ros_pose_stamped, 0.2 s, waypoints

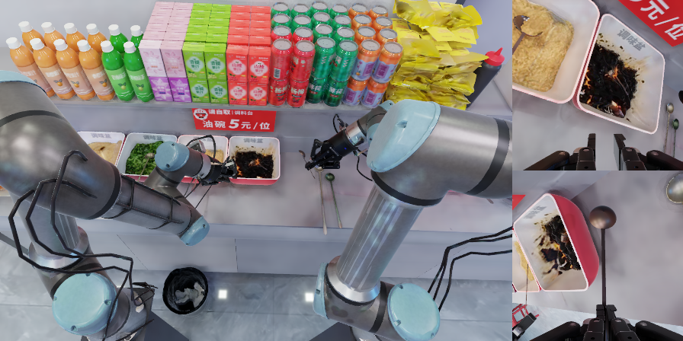R 485 -189 171, -13 66 -74, -35 -73 -59, 5. L 434 78 161, 34 -43 -83, 25 -82 52, 23. Camera -132 1 1052, 56 -1 -83, 2 -100 3
right_pose: {position: {x: 0.4845, y: -0.1888, z: 0.1714}, orientation: {x: -0.922, y: 0.142, z: 0.124, w: 0.339}}
right_gripper: {position: 0.0053}
left_pose: {position: {x: 0.4338, y: 0.0781, z: 0.1608}, orientation: {x: 0.943, y: 0.167, z: 0.136, w: 0.254}}
left_gripper: {position: 0.0225}

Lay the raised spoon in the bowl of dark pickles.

right_pose: {position: {x: 0.4861, y: -0.1703, z: 0.1845}, orientation: {x: -0.888, y: 0.073, z: 0.136, w: 0.434}}
right_gripper: {position: 0.0000}
left_pose: {position: {x: 0.4296, y: 0.0540, z: 0.1618}, orientation: {x: 0.914, y: 0.197, z: 0.172, w: 0.309}}
left_gripper: {position: 0.0232}
